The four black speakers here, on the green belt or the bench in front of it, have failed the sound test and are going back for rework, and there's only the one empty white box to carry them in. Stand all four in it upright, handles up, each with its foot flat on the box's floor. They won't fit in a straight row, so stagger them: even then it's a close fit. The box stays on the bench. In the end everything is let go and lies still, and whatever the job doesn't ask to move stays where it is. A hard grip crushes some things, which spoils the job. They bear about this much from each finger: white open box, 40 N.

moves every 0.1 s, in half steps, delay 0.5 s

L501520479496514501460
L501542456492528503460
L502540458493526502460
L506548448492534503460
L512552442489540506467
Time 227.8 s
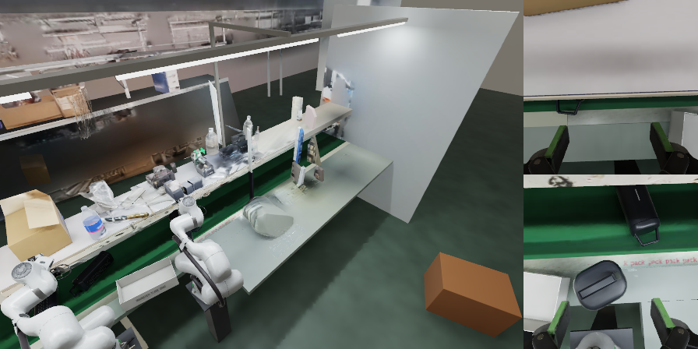C537 R371813531467587536573500568091e452805415 L221811425465586536572500570091e337772327

L513560435487548507477
L516566435489550509486
L513566440489552509500
L510568443489552509500
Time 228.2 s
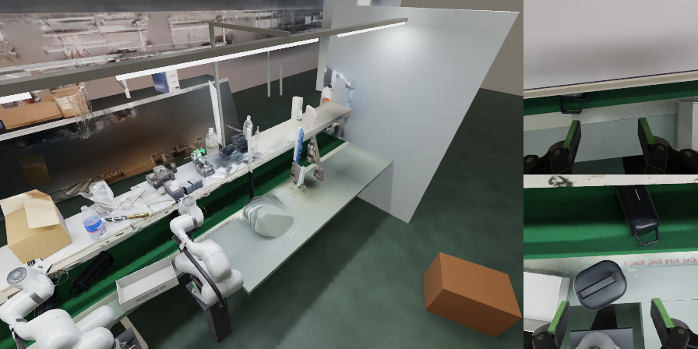C537 R371813531467587536573500568091e452805415 L220816420468588536578503562063e337773326

L505568449489554509500
L498568453486554509500
L492566459486552509500
L487566465485552510500
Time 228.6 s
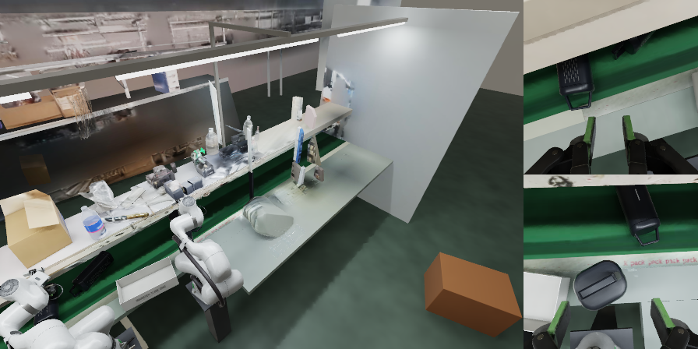C537 R371813531467587536573500568091e452805415 L219825410473589536589509544035e337776322

L480568469485552510500e453490474
L473570474483552512500e444480477
L464570479485550513500
L460570484485550513500
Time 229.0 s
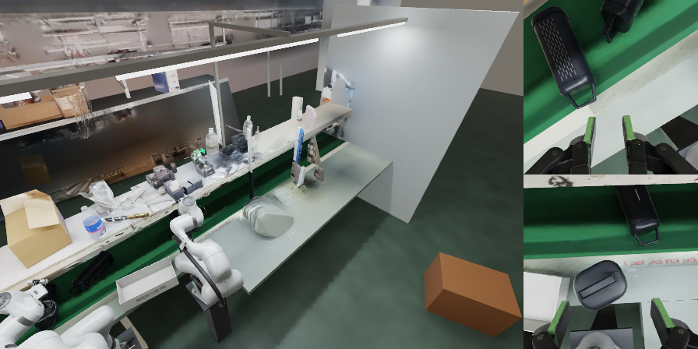C537 R371813531467587536573500568091e452805415 L218836402479591536597515520035e336779318

L456570485483550514500
L450570485483550514500
L445568486482550516500
L442568486482550516500
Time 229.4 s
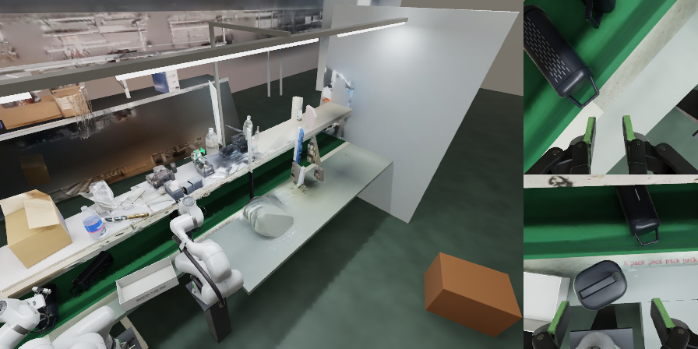C537 R371813531467587536573500568091e452805415 L216845396483593534598520493035e331779315

L439568486483548517500e400454506
L436570486483548517500e397458506
L438568487485548519500
L442564488486544517500
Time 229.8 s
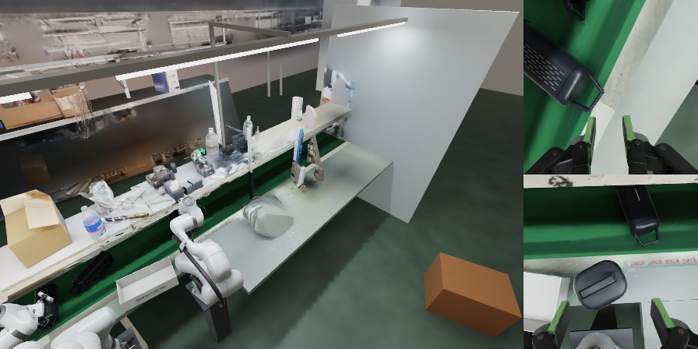C537 R371813531467587536573500568091e452805415 L211856394484594532591526469035e322774314

L452552490489536514500
L459544494490528513500
L466538495492524511500
L470534496493520510500
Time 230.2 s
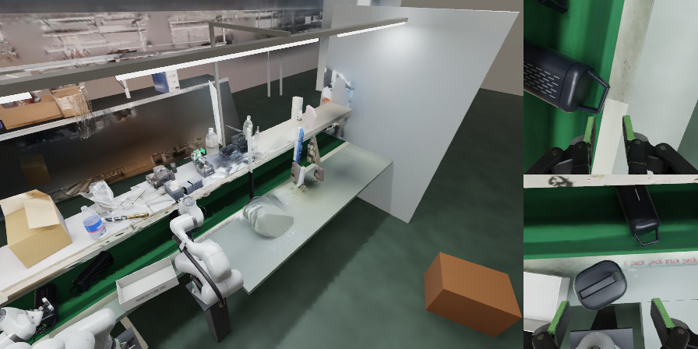C537 R371813531467587536573500568091e452805415 L203866392484594529579531446035e310769314

L473528496495516509500
L476524496495514509500
L477520498494514506500e463500501
L480520498494512506500e466502498
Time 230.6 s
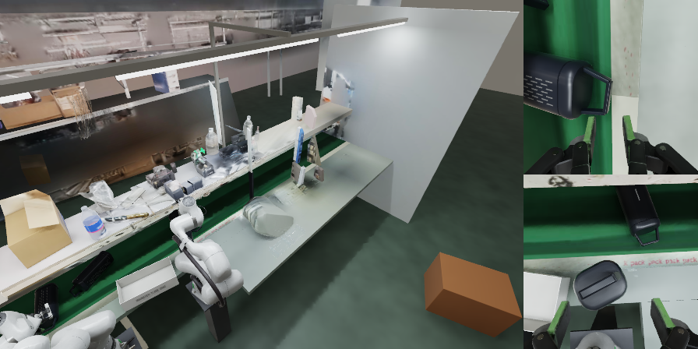C537 R371813531467587536573500568091e452805415 L198874392482594529566533433035e299765315

L480518500496512507500
L480514500497510506500
L484510499497508506500
L486506497499506504500
